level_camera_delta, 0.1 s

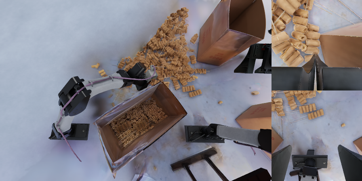R 467 414 213, -1 89 46, 100 2 -2, 87. L 66 719 226, 69 72 -2, 30 -31 -90, 0. Camera 830, -1 96 28, 100 1 0

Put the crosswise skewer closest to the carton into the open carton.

R500500500 L512534496499503500500
